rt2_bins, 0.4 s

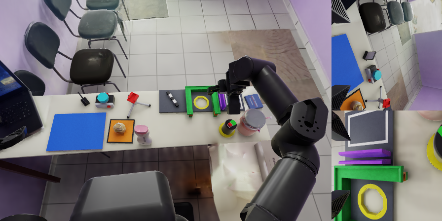R 593 -358 71, 35 0 -94, 1 100 1, 86. L 375 437 279, 75 -32 -58, -39 -92 0, 103. Camera 81 -72 919, 45 -2 -89, -4 -100 0

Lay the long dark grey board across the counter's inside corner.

0 131 128 101 128 128 128 41 128 128 128 128 128 128 0
